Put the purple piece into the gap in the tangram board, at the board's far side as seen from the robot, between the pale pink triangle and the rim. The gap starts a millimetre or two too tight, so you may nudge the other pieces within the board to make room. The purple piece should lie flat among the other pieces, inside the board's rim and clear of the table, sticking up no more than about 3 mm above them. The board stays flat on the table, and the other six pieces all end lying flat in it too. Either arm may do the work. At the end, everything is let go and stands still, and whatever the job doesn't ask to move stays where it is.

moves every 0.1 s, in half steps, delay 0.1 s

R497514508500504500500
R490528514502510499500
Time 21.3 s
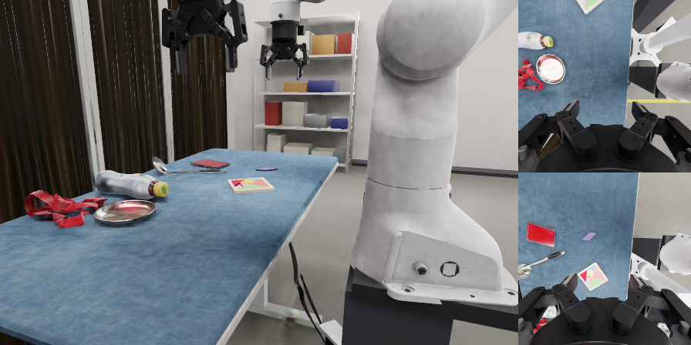C515 R519501513500600500594500467085e629415471 L478501395503600502593498465085e587415353

R485556527501518497491
R480584542502526495491
R476616554502532493483
R473634564503538490491
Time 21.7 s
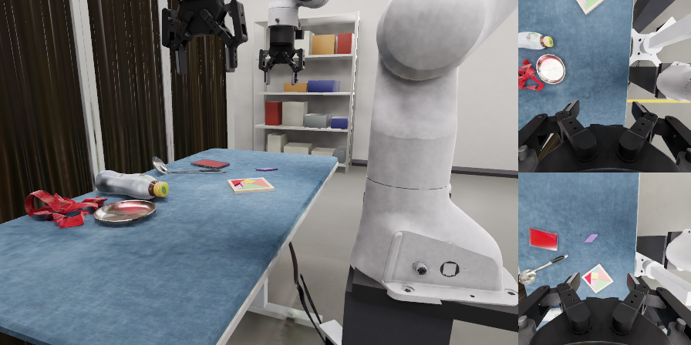C515 R516505515498600501591502459076e625413472 L478501395503600502593498465085e587415353

R474644566505540490484
R473648564506540487492
R475648559506540487485
R476648554507540489492
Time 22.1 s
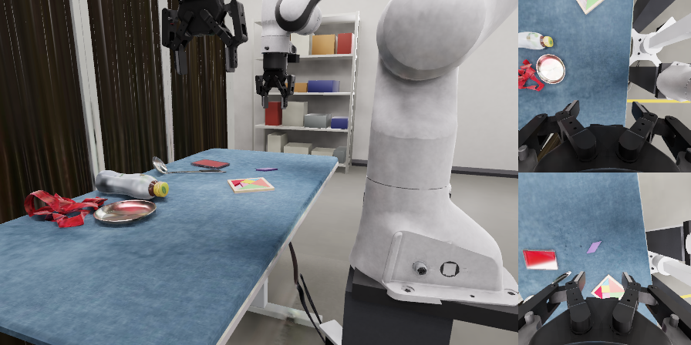C515 R512523524500600502581501441060e609409477 L478501395503600502593498465085e587415353

R478646549505540490485
R476646545505538490491
R479644540505538490490
R477642536503536492500
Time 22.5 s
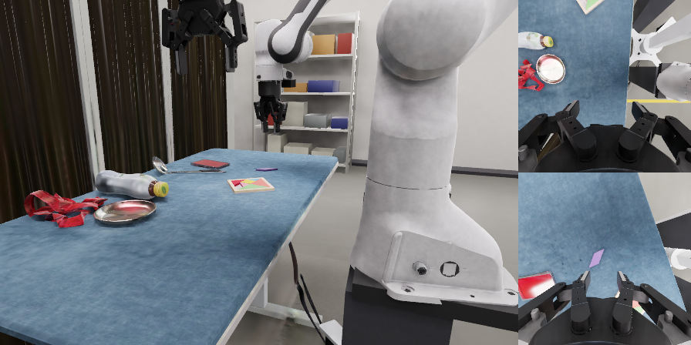C515 R510543530504600504567500426044e590408487 L478501395503600502593498465085e587415353

R478628527503532492500
R483614522502528493500
R487588516502522495500
R490568514501516497500
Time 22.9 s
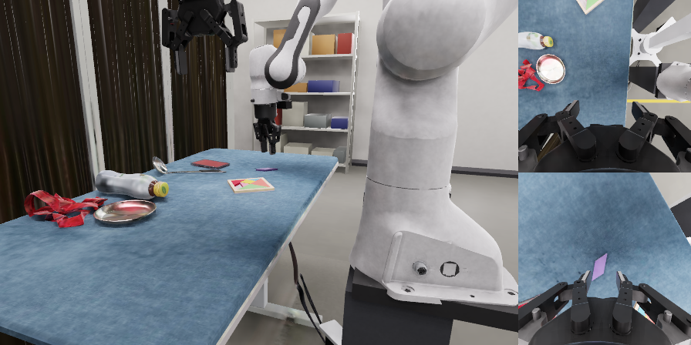C515 R508560533508600504553500416042e573412496 L478501395503600502593498465085e587415353

R494548513501510497500
R497532514501506497500
R498520511
R498514511
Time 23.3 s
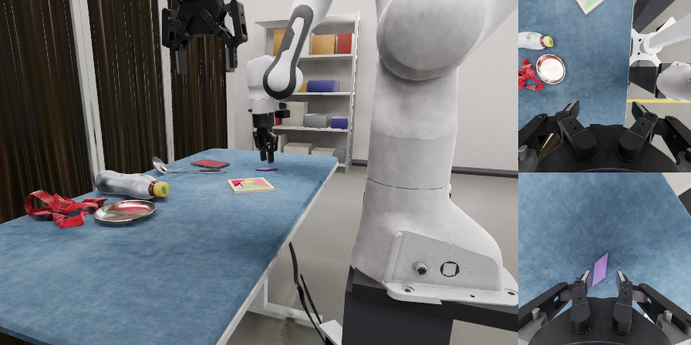C515 R507567533509600503548499413042e567415500 L478501395503600502593498465085e587415353

R499512509
R499512509
R501514508
R500512506
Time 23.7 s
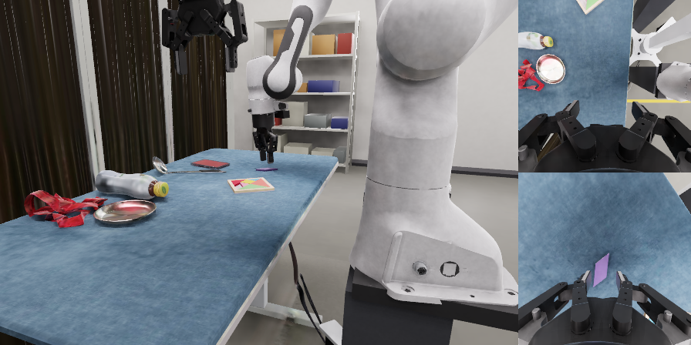C515 R507567534509600504548499412042e567415501 L478501395503600502593498465085e587415353

R500512504
R499508503
R499504503
hold
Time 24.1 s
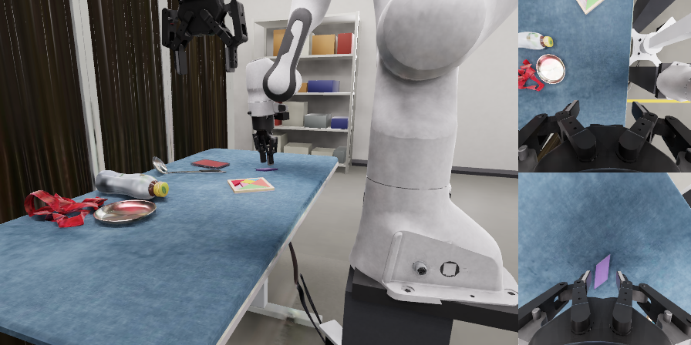C515 R507568534510599504548499412042e565416502 L478501395503600502593498465085e587415353

hold
R500496500
R500496500
R502496499
R502496499
R502496499
R501496497
R501496497
R501496497
R501496497
R501496497
R501496497
R501496497
R501496497
R501496497
R502502499500504500500
R502510499500506500500
R503518501500510500500
R503526501500514500500
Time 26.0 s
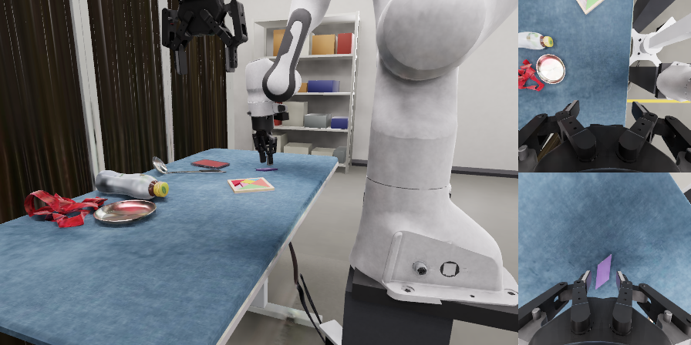C515 R506569535509599504547499412042e565416502 L478501395503600502593498465085e587415353

R503530501500514500500
R503534501500512500500
R503534501500508500500
R503532501499506498500
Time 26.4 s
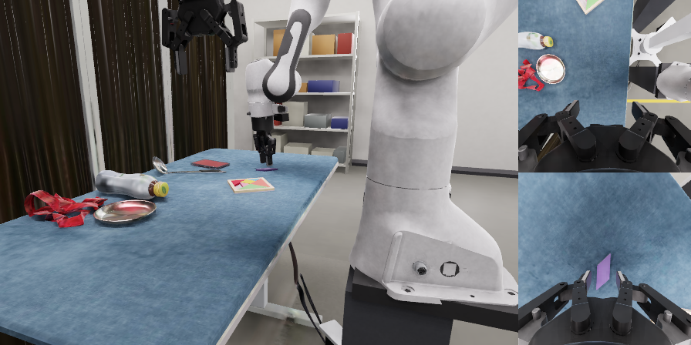C515 R506569535509600504542500409042e564416502 L478501395503600502593498465085e587415353

R503528503
R503524503
R501522504
R501520504
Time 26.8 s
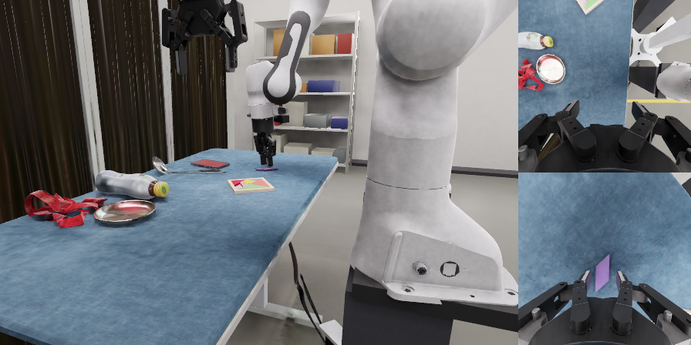C515 R507571534509599504541500409042e563417503 L478501395503600502593498465085e587415353

R499520503
R498516501
R494510500
R492502501
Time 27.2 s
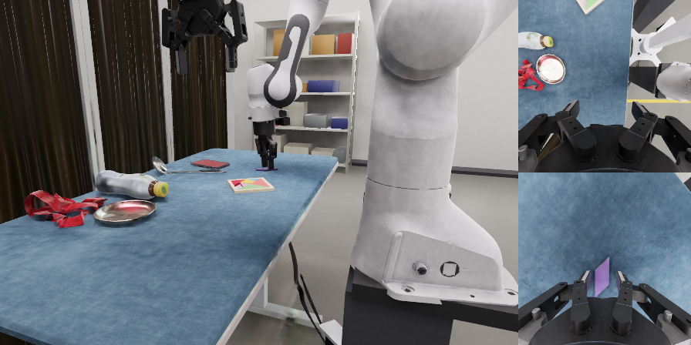C515 R508573535510599503540499408042e562418504 L478501395503600502593498465085e587415353

R493498503
R494494502
R501496502
R504496500
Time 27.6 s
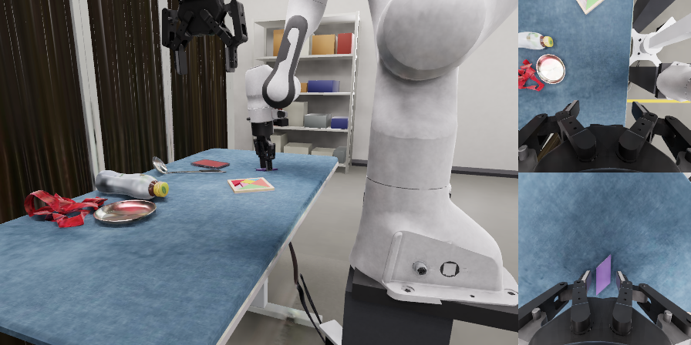C515 R506573535509599504540500408042e561419504 L478501395503600502593498465085e587415353

R504498500
R504498499
R504498499
R504498499
R504498499
R504498499
R504496499
R502496499
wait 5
R502496499501500502460
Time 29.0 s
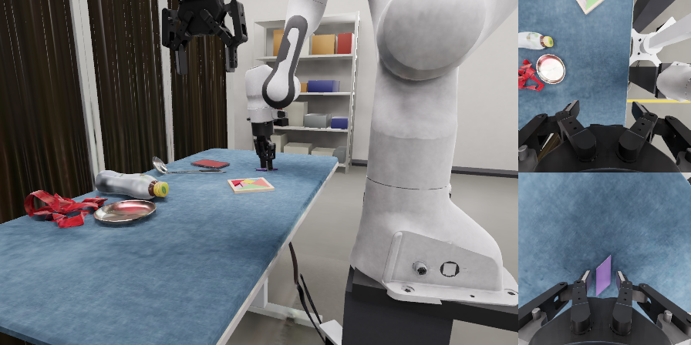C515 R507574535510599504540499408042e561419504 L478501395503600502593498465085e587415353

R502496499501500502460
R502496499501500502460
R502498499500500500473
R502498499500500500478
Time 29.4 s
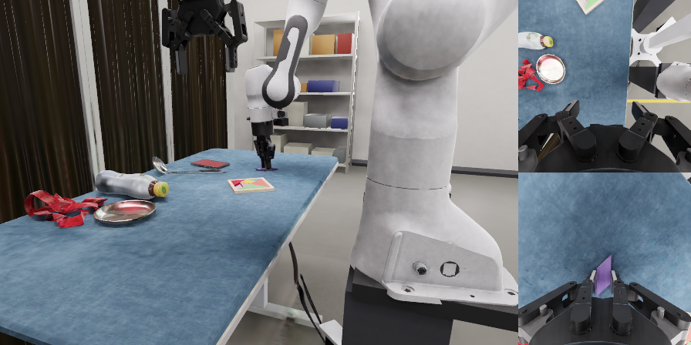C515 R506573535510599504540500408022e561418504 L478501395503600502593498465085e587415353

R503500497500500500478
R503500497500500500478
R503500497
hold
hold
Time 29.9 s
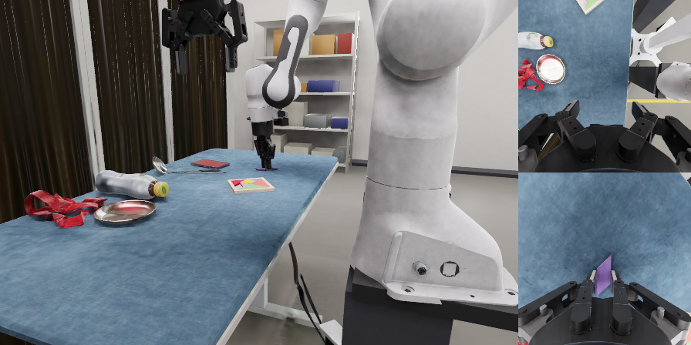C515 R507573535510599504540499408022e561418504 L478501395503600502593498465085e587415353

hold
R499488498499494503490
R497478497499486503490
R492462484497474503490
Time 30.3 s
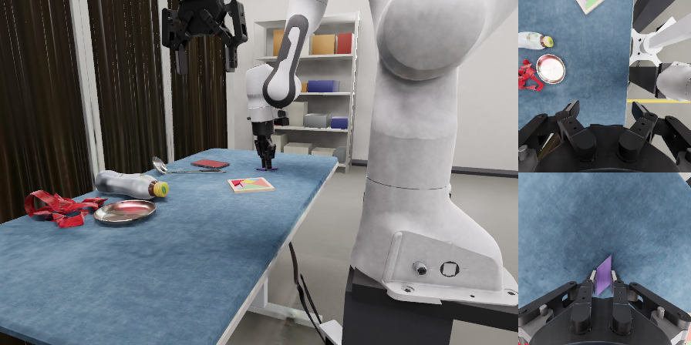C515 R507573535510599504541500409022e562418503 L478501395503600502593498465085e587415353

R487448471495464504490
R479442444491450505490
R473440423490442508490
R468448405488436509490
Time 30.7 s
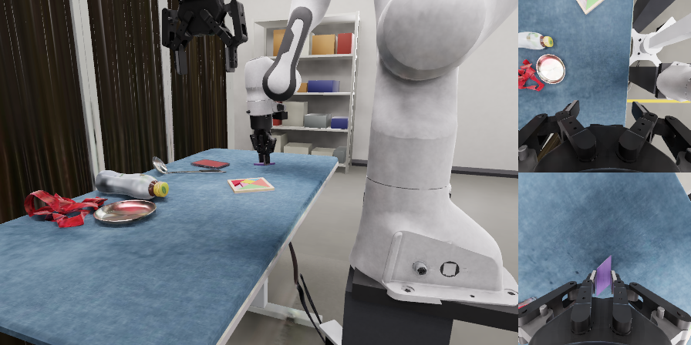C515 R504566530507600504558500418022e566415500 L478501395503600502593498465085e587415353

R467458395488434509490
R465472391488432507490
R463480392488432507490
R458490390488432507490
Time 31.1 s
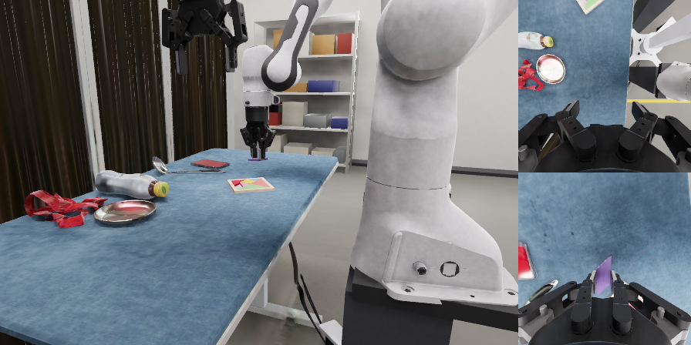C515 R498560516501600502582500442022e571412494 L478501395503600502593498465085e587415353

R456496388488432507490
R452502385488432507490
R449506387488432509490
R443514389486434509490
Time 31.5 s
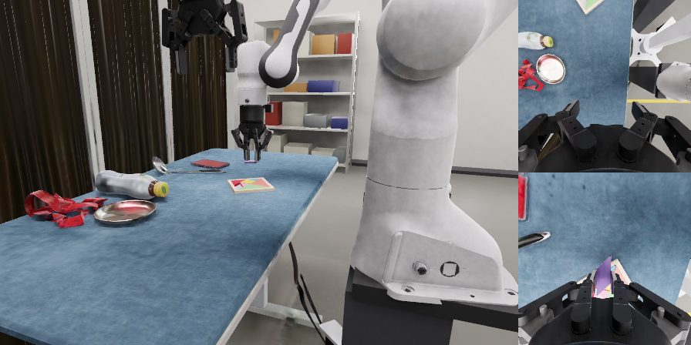C515 R494559500500600498597500475022e571412490 L478501395503600502593498465085e587415353

R440524392486436509490
R443534406486444508490
R445544416485452506490
R450550436485464506490
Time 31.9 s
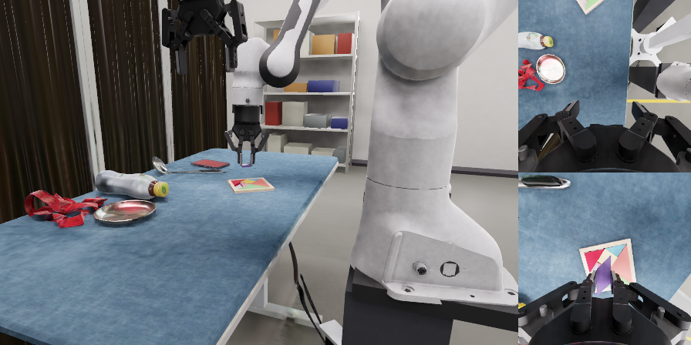C515 R490559486497600495600503507022e569412488 L478501395503600502593498465085e587415353

R456550451486472503490
R461546465488480502490
R465538475490486502490
R467528480490492502490
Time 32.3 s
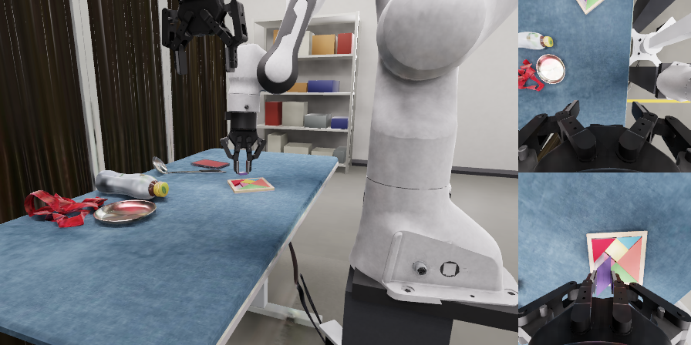C515 R488563481497600492598505521022e564414490 L478501395503600502593498465085e587415353

R470522483493494503490
R472518487493496503490
R474516486493498503490
R474518486494498500490
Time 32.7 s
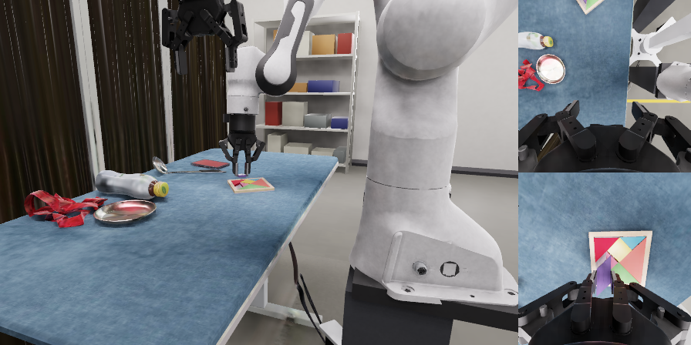C515 R487564480497600491597505523022e562415491 L478501395503600502593498465085e587415353

R478518487494500500490
R484516491494500500490
R492514495
R499506498
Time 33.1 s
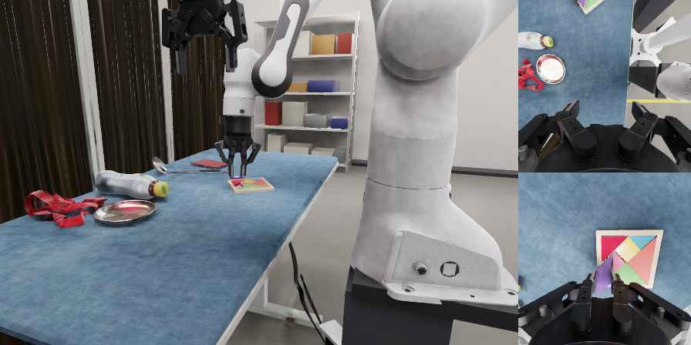C515 R484566478496599489597507524022e559417492 L478501395503600502593498465085e587415353

hold
R503494503
R503492503
R503492503
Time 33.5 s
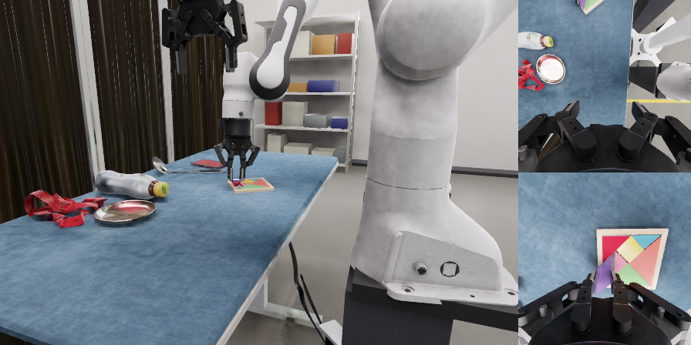C515 R484568478496599487597507523022e558418493 L478501395503600502593498465085e587415353

R503492503
R505492502
R505492502
R503492503
R505492502
R505494502
R507498502
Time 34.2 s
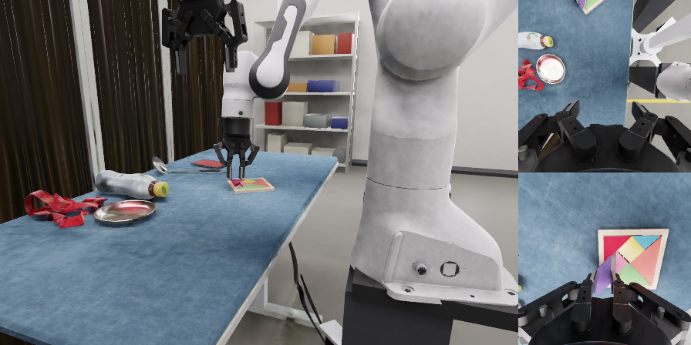C515 R483567478495599487597507523022e558418493 L478501395503600502593498465085e587415353

R511500500
R511502500
R508502499
R504500500
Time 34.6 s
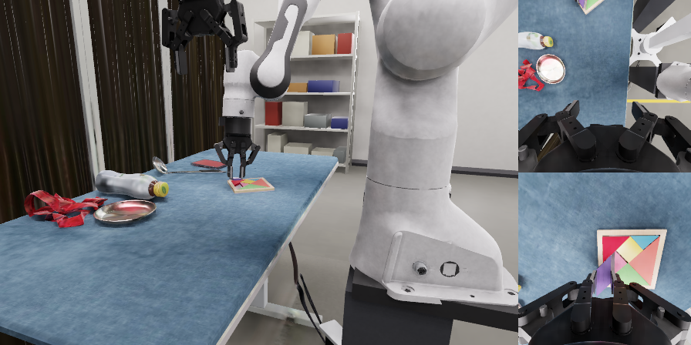C515 R484567478496599488597507523022e559417493 L478501395503600502593498465085e587415353

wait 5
R501506497
R505512496500498500490
R505518496
R503522497500496500490
R499522496
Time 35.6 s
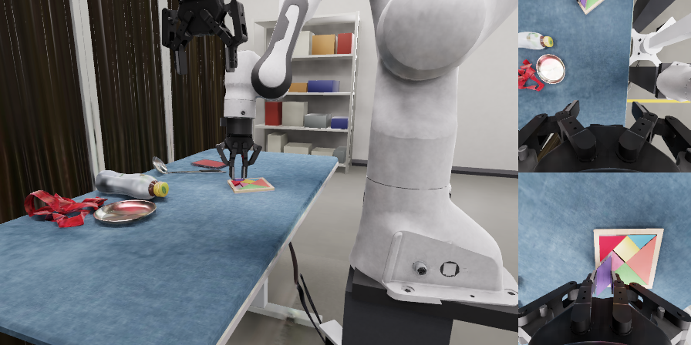C515 R485567478497599488597506523022e559417493 L478501395503600502593498465085e587415353

R497522497
R495522498
R492522497
R490520497
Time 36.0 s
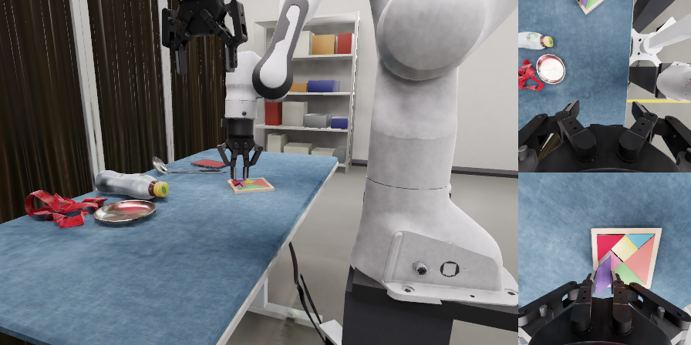C515 R486567478497599488597506524022e559417493 L478501395503600502593498465085e587415353

R490520497
R490520497
R490520497
R491520499
R493518498
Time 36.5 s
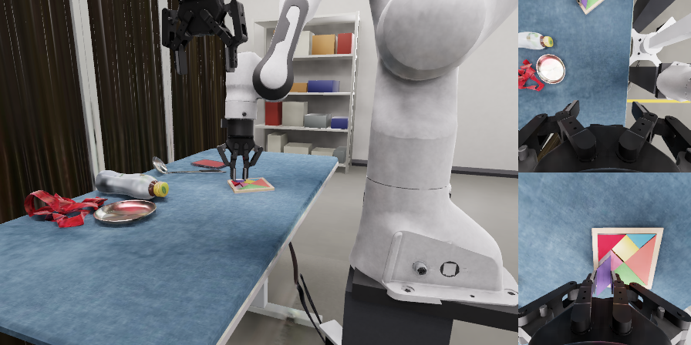C515 R486568478496599488597506525022e558418493 L478501395503600502593498465085e587415353

R494512500
R492504501
R491498499
R489494500
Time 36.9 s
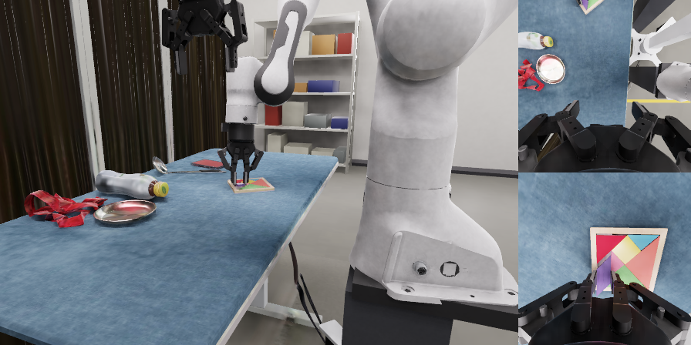C515 R486571478496599488596507526022e556419494 L478501395503600502593498465085e587415353

R494494500
hold
hold
R504500499
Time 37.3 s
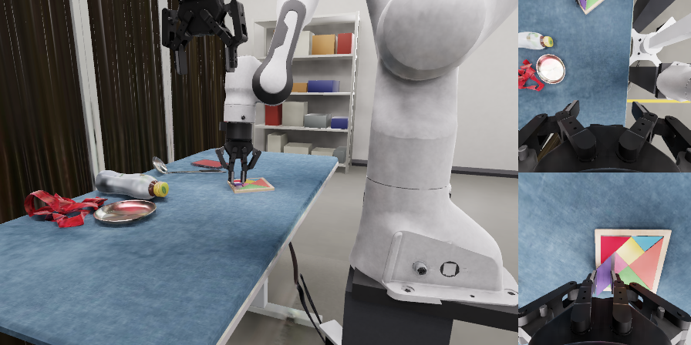C515 R484570478495599488596508525022e556419494 L478501395503600502593498465085e587415353

R504500499
R504500499
hold
hold
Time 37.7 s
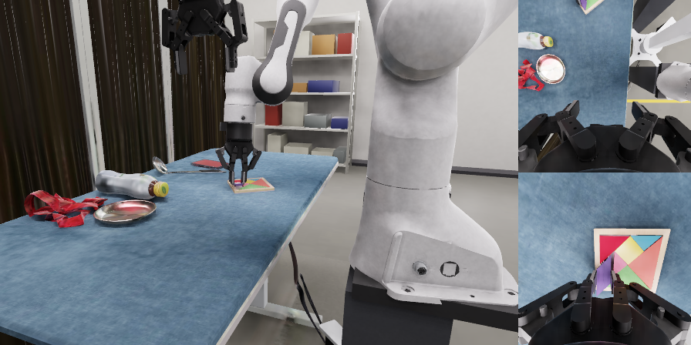C515 R485570478496599488597507525022e556419494 L478501395503600502593498465085e587415353

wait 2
R502496506501500497490
R504496511500500496490
R504496516502500493490
R503496518502500493490
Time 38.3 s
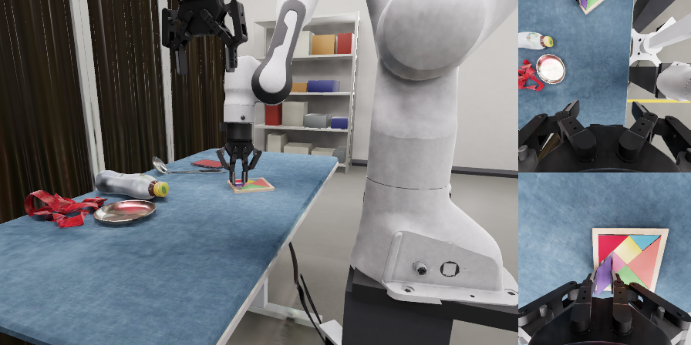C515 R485570478498599488597505525022e556419494 L478501395503600502593498465085e587415353

R501498521502500493490
R501498519
R502498516
R503500514500498496490
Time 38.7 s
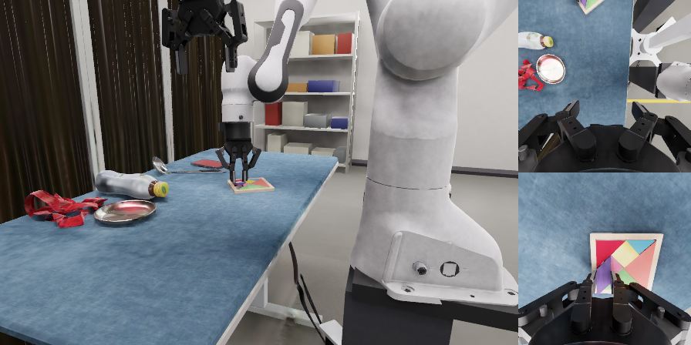C515 R485570480501599488597502525022e556419494 L478501395503600502593498465085e587415353

R502502512
R500504511
R497504510
R498504507
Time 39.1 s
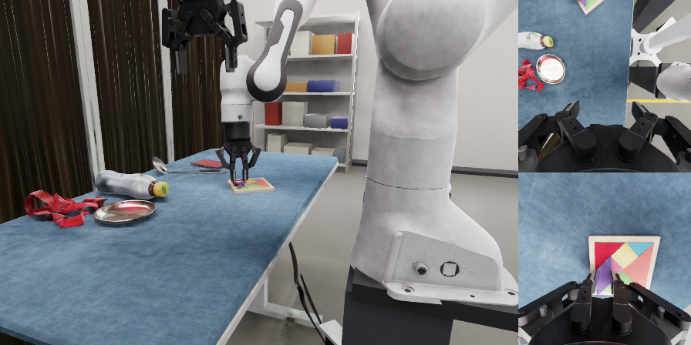C515 R486570482503599489597500525022e556419494 L478501395503600502593498465085e587415353

R500504504
R500504504
R500504504
R500504504
R499504503
hold
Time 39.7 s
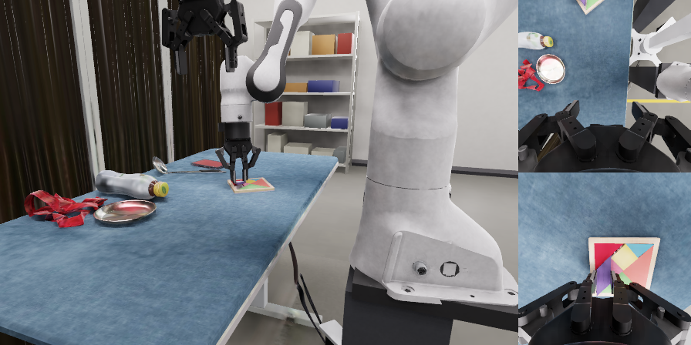C515 R486570482503599489597500525022e556419495 L478501395503600502593498465085e587415353

hold
hold
hold
hold
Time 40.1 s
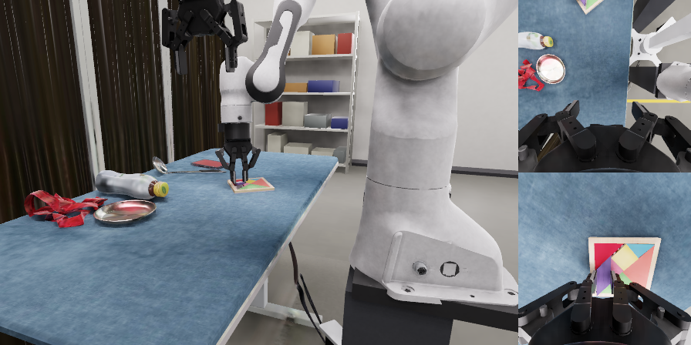C515 R486571482503599489597500526022e555420495 L478501395503600502593498465085e587415353

hold
hold
hold
R499498498500502500516
R499498498500502500516
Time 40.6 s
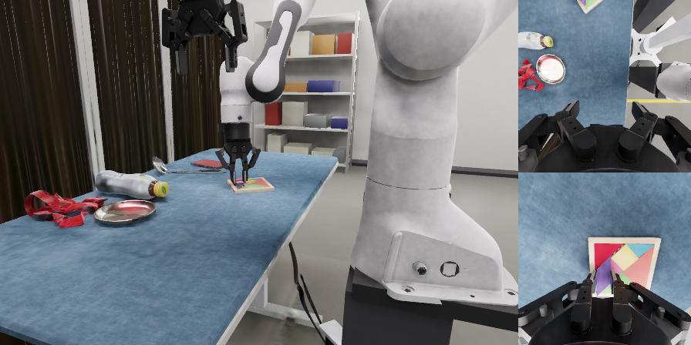C515 R486571483503599489597500526022e555420495 L478501395503600502593498465085e587415353

R499498498500502500516
R499498498500502500510
hold
hold
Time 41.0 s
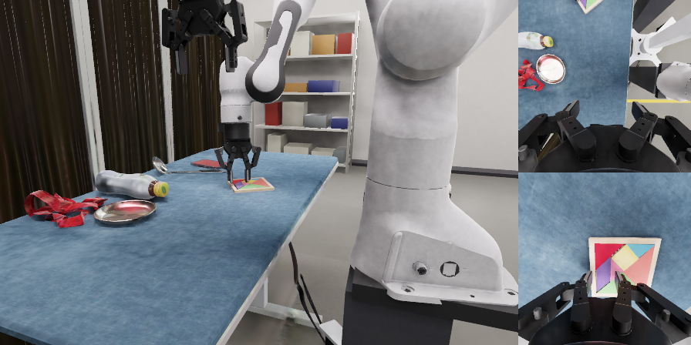C515 R485571483503599489597500526038e555420495 L478501395503600502593498465085e587415353

hold
hold
hold
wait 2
R501490497
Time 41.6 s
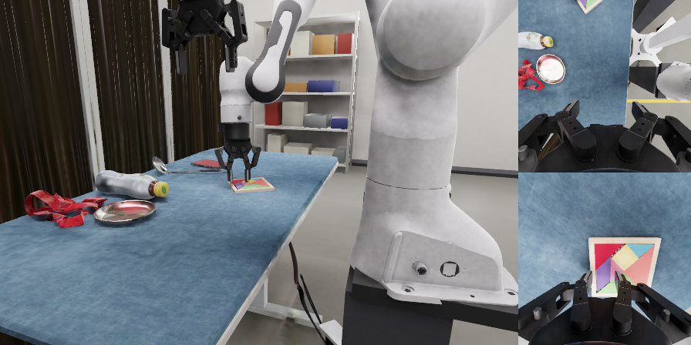C515 R485571483503599489597500525038e555420495 L478501395503600502593498465085e587415353

R501480497
R502462499
R503444501
R506418504
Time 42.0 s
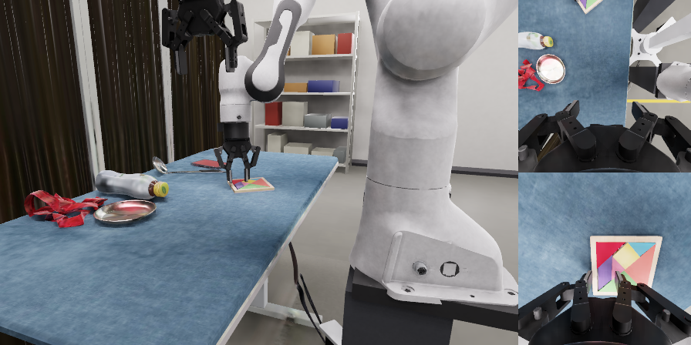C515 R485570482503599488597500525038e556419495 L478501395503600502593498465085e587415353

R506398504
R510388505
R512386504
R515408505
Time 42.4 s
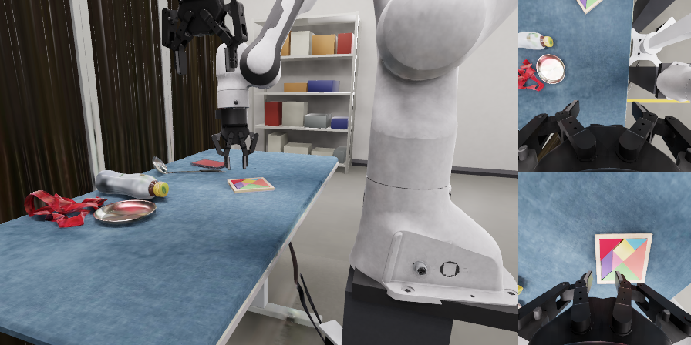C515 R484559482504599488597499524038e564415491 L478501395503600502593498465085e587415353

R514430503
R514460503
R515480501
R515492501
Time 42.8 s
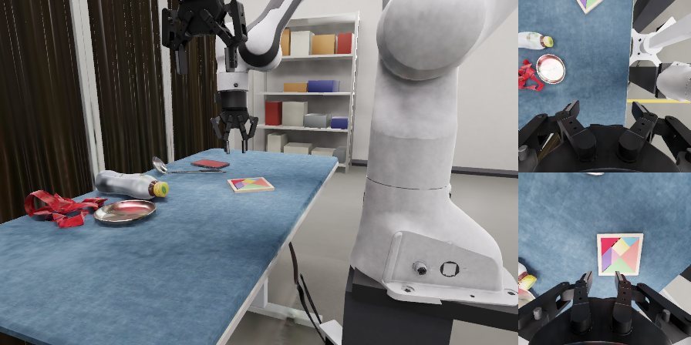C515 R483549482503599490597499524038e571411487 L478501395503600502593498465085e587415353

R515494501
R515494501
R515494499
R515494501
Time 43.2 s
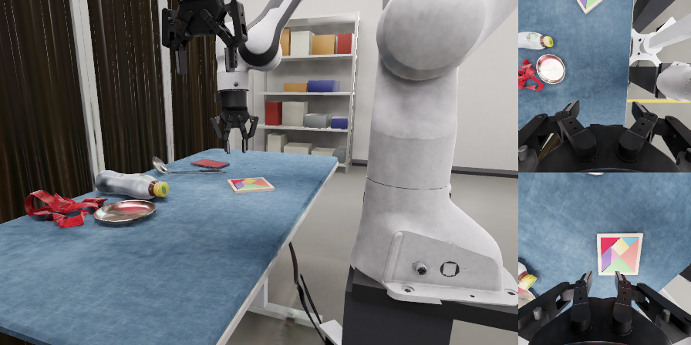C515 R484549482504599489597499524038e572411487 L478501395503600502593498465085e587415353

R513494501
R511492500
R507492502
R504494500
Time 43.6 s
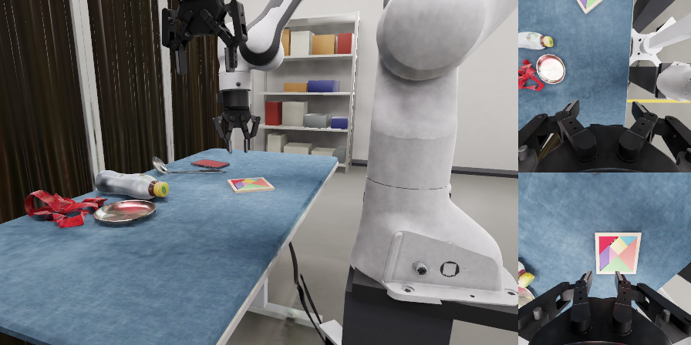C515 R485548482504599488597499525038e573411486 L478501395503600502593498465085e587415353

hold
hold
R497504499
R496504500
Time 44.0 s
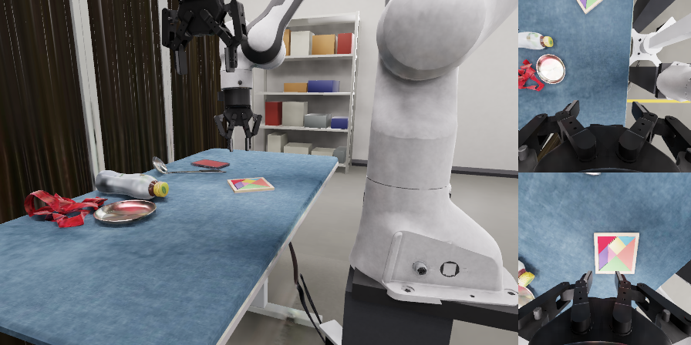C515 R486548482503599489597500525038e574410485 L478501395503600502593498465085e587415353

R496504500
R496504500
R496504500
R496504500
R496504500
R496504500
R496504500
R496504500
R496504500
R496504500
R496504500
R496502500
R494500500
R494498500
R496498500
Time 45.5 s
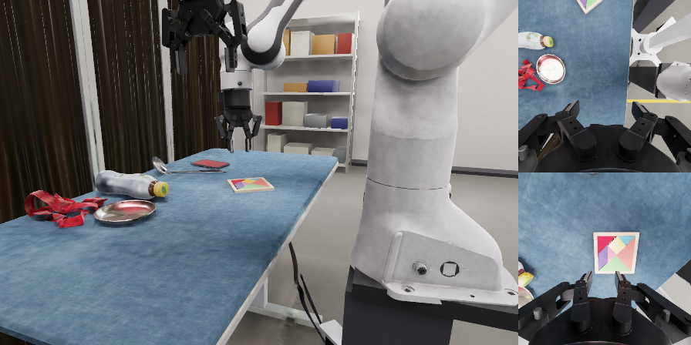C515 R486548482504599488597499525038e574411486 L478501395503600502593498465085e587415353

hold
hold
hold
hold
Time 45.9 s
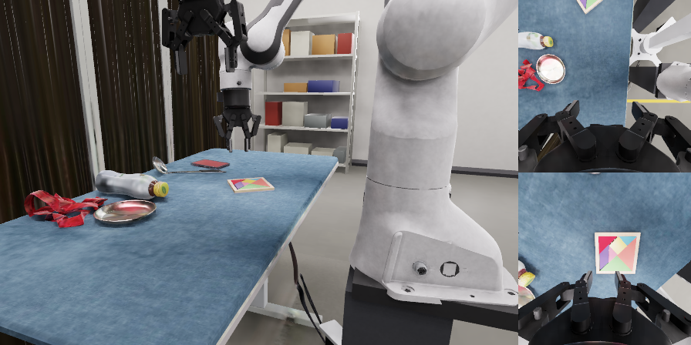C515 R485548482503599488597500525038e574411486 L478501395503600502593498465085e587415353

hold
hold
hold
hold
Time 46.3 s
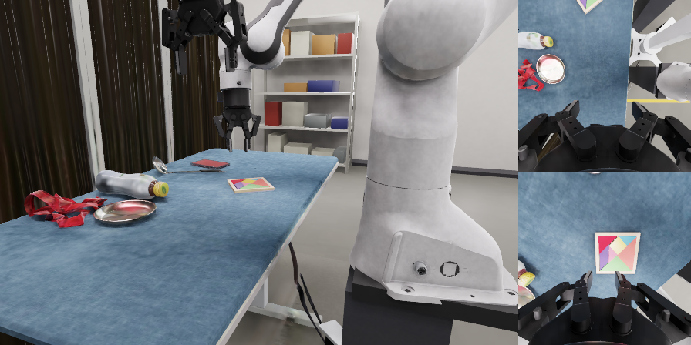C515 R485548482503599488597500525038e574411486 L478501395503600502593498465085e587415353

hold
hold
hold
hold
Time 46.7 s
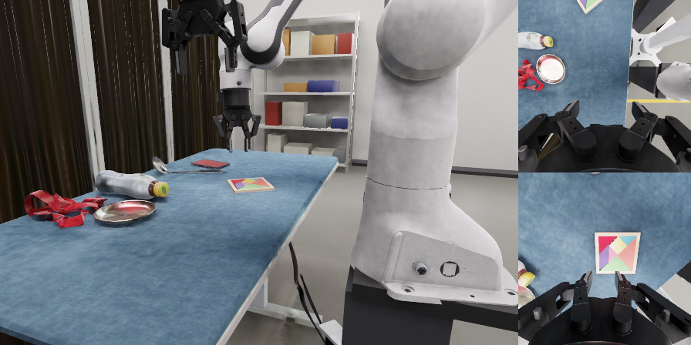C515 R485548482503599488597500525038e574411486 L478501395503600502593498465085e587415353

hold
hold
hold
hold
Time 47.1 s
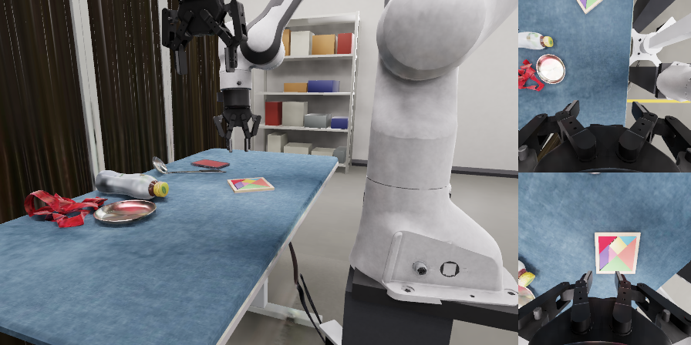C515 R485548482503599488597500525038e574411486 L478501395503600502593498465085e587415353

done
